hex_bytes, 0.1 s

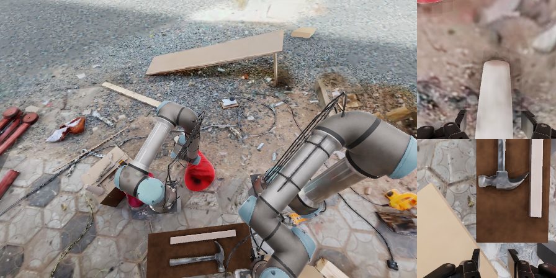R 163 863 -121, 3 100 0, -11 0 99, 40. L -281 1445 702, -24 92 32, -80 0 -60, 73. Camera 1471, -2 89 46, 100 2 0

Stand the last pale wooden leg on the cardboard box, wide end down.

8008008008008008008CF800800800800800800A1E
